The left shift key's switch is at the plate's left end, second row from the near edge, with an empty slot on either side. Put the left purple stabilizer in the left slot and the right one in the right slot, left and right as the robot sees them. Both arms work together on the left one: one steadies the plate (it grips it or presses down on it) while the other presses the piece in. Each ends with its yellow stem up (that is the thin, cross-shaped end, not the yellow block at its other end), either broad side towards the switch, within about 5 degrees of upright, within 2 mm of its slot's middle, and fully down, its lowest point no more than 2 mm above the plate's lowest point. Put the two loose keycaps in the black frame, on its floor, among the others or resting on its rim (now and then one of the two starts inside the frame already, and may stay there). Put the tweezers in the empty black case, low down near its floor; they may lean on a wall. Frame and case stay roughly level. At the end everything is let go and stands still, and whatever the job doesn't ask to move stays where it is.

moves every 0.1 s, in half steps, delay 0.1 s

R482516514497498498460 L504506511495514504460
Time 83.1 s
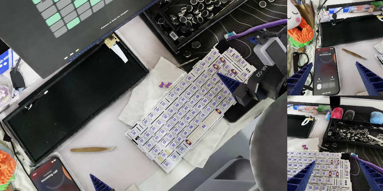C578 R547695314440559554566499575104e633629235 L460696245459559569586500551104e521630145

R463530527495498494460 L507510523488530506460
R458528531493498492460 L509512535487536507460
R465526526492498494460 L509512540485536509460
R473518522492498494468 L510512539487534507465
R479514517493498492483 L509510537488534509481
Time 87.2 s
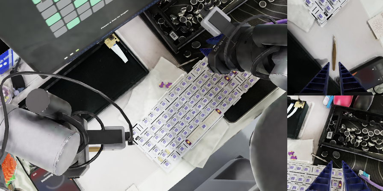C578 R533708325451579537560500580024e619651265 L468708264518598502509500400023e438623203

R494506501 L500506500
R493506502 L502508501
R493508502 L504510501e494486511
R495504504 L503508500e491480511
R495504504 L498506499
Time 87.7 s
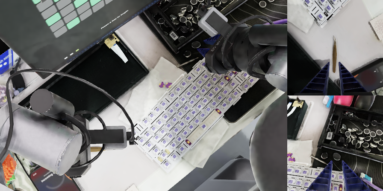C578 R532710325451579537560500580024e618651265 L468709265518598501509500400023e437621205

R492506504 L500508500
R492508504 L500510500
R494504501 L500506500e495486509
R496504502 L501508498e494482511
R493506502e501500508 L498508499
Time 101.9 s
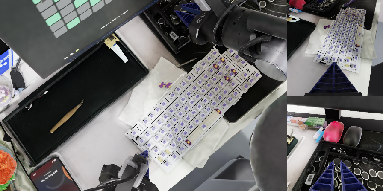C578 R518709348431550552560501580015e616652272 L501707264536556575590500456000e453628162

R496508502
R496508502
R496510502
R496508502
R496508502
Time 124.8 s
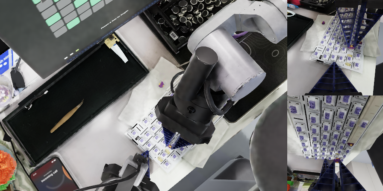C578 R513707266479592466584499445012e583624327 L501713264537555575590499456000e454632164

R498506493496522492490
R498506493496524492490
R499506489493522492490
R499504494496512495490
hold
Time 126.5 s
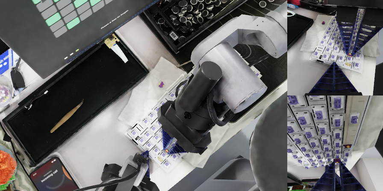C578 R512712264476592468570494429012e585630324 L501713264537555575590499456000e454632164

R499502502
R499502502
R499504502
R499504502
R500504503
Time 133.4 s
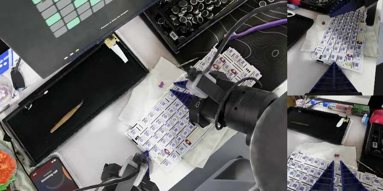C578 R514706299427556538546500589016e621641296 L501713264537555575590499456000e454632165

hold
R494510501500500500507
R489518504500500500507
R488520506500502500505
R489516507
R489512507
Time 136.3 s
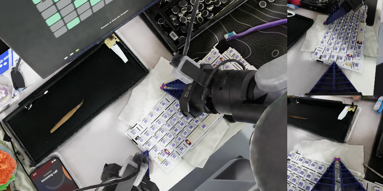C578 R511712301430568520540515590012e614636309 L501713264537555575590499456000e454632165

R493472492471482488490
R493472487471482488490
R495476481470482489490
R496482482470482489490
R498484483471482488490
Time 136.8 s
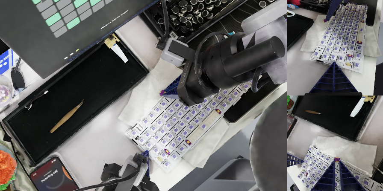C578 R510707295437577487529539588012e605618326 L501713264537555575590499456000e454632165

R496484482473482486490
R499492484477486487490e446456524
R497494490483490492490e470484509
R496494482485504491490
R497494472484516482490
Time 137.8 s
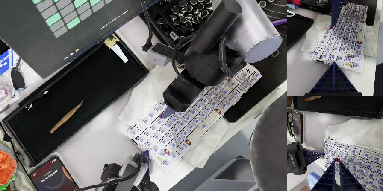C578 R510703282454581464553557563012e589608333 L501713264537555575590499456000e454632165

R500500464486526479490
R500500467486526479490
R499500469486526479490
R499502472486528479490e493528489
R500502474486528479490e496528489
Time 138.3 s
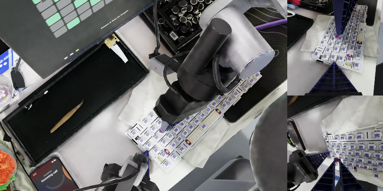C578 R509703274462585465577551538012e585613332 L501713264537555575590499456000e454632165

R500500477486528479490
R498500480486528479490
R499502482486528479490
R499502484486528479490
R501502486486528479490
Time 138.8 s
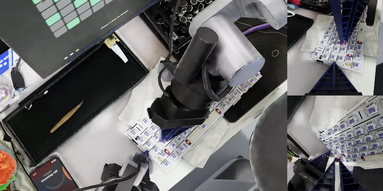C578 R509704269469588463592537510012e583618330 L501713264537555575590499456000e454632165

R500502487486528479490
R500504487486528479490
R499504489486528479490
R500504487486528479490
R497504488488530480490
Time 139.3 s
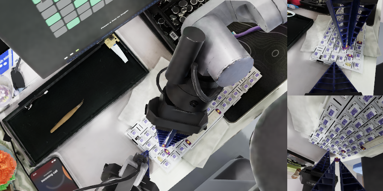C578 R509704266476588459596517480012e581621329 L501713264537555575590499456000e454632165

R498504486491530483490e505524486
R498506483491530485490e508528486
R498506480489532484490
R496506482489532484490
R499502489495516494490
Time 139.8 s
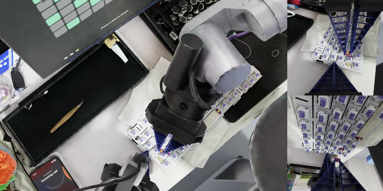C578 R508706263477588458587499451012e581625326 L501713264537555575590499456000e454632165

R500502490495514494490
R499504489495520491490
R499504489495520491490
R498504486495518491490
R497504488493520489490
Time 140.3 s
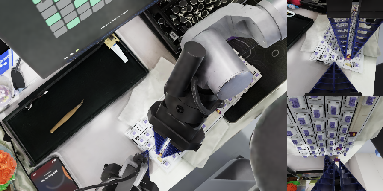C578 R508707262477588458577490437012e582628325 L501713264537555575590499456000e454632165

R497504488493520489490
R499504494498512493490
R501500496e503510492
Re505508494
R499498494
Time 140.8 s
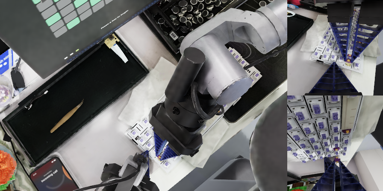C578 R507708260478588458568484429012e583631323 L501713264537555575590499456000e454632165

hold
hold
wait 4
R502508501500498503490
R503514502502498504490
R505516504503500502490
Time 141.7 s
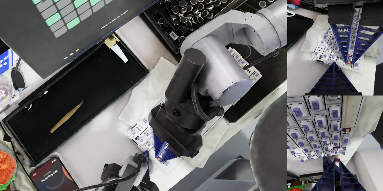C578 R507708259477588458570485430012e583631322 L501713264537555575590499456000e454632165

R503512502
R503512502
R500512503
R499508502
R499504502
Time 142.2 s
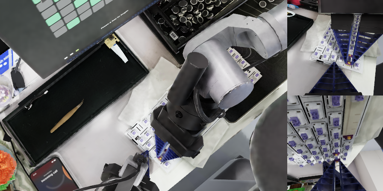C578 R508711260476588459570486430012e584632322 L501713264537555575590499456000e454632165

R499504502
hold
R499504502
R497504500
R499504502
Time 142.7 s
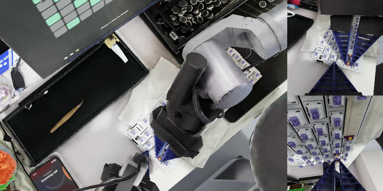C578 R508712260476588459570486430012e584633321 L501713264537555575590499456000e454632165

R500504503
R500504503
R500504503
R500504503
R500504503
R500504503
R500504503
R500504503
R500504503
R502504504501500508490
R502504504501500516490
R503504502501502516490
R503504502501502516490
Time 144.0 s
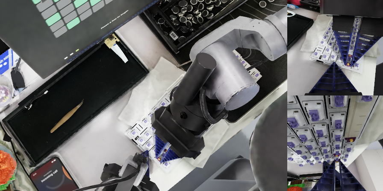C578 R507712259470586459571491430012e587633321 L501713264537555575590499456000e454632165

R503502502500502510490
R502502504
R502502504
R502502504
R502502504
R502502504
R502502504
R502502504
R503502502
hold
R502502501501500498514
hold
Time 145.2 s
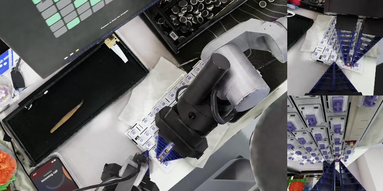C578 R508712260464584459571495429012e591634320 L501713264537555575590499456000e454632165

hold
hold
hold
R502494501
R502486501
R502490501500498500496
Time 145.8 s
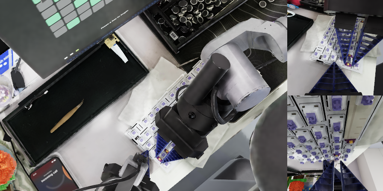C578 R508711260465584459571495429018e591633320 L501713264537555575590499456000e454632165

R497496500500498500494
R496496499
R495496496
R496496495
R496496495
R496496495
R498496496
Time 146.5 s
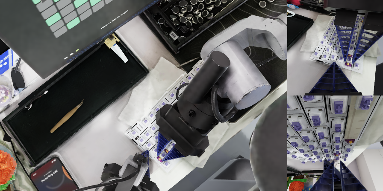C578 R508711260466585459571495430015e591633321 L501713264537555575590499456000e454632165

hold
hold
hold
R497500498510500497485
R495502494518500494485
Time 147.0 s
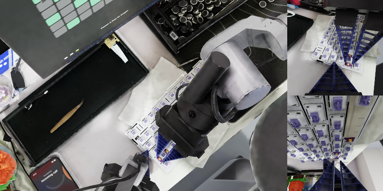C578 R508711260466585461571496430010e591633321 L501713264537555575590499456000e454632165

R495498486518498494495
R498502493511498496500
R500504497
R500506500
R500506503
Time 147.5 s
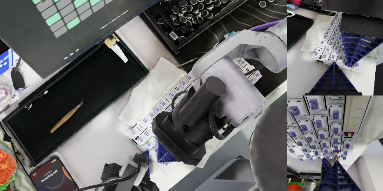C578 R507711259469590469571500430000e586635319 L501713264537555575590499456000e454632165

R502506501
R502506501
R502506501
R500506500
R502506501
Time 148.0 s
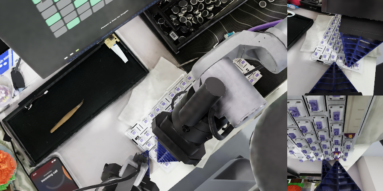C578 R507712259469590469571500430000e586636319 L501713264537555575590499456000e454632165

R500500500
hold
hold
hold
R500494500
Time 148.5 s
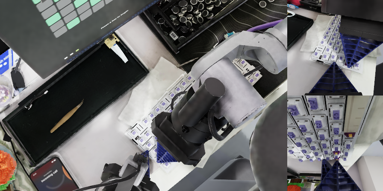C578 R507712258469590469571500430000e586635319 L501713264537555575590499456000e454632165

R500486500
R499468502
R499458504
R498472503
R499492502
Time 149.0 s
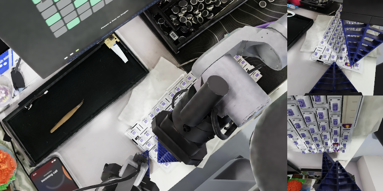C578 R507706258470590469571500430000e585634320 L501713264537555575590499456000e454631164

hold
hold
R502488504 L498486496
R505476506 L496472495
R505478509 L499466494
R505486509 L501470496
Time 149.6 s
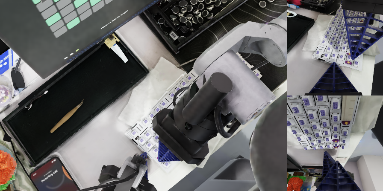C578 R508702259470590469571500430000e586632322 L500711263537557574590500456000e453629163

R505492506 L501476493
R504494505 L501478496
R504494505 L501480496
R504494505 L501482498
R504496505 L501484498
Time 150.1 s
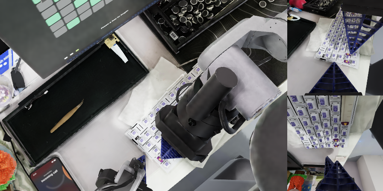C578 R509700260470590469571500430000e587631323 L499706261537556574590500456000e452626161

R504496505 L501484498
R504496505 L501484498
R502496504 L503488500
L504492501
L504492501
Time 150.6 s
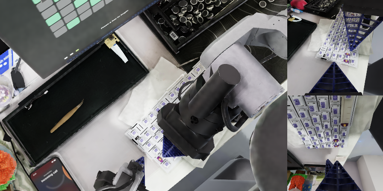C578 R509700261470590469571500430000e588630323 L499705260537556574590500456000e451624160

L503492502
L503492502
L505492504
L503494502
hold
hold
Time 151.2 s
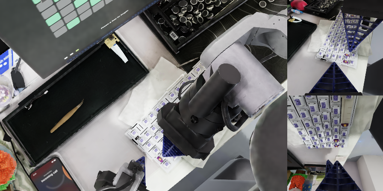C578 R509700261470590469571500430000e588630323 L499704260537556574590499456000e451624160

hold
hold
hold
hold
hold
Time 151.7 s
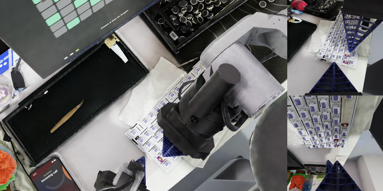C578 R509700261470590469571500430000e588630323 L499704261537556574590499456000e451624160

hold
hold
hold
hold
hold
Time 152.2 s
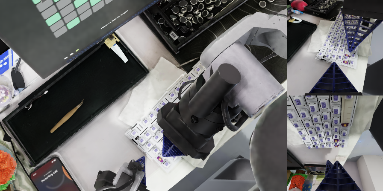C578 R509700261470590469571500430000e588630323 L499704261537556574590499456000e451624160

hold
hold
hold
hold
hold
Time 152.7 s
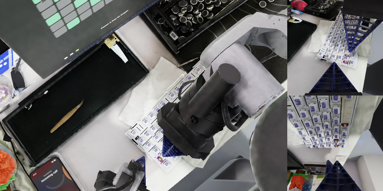C578 R509700261470590469571500430000e588630323 L499704261537556574590499456000e451624160

done
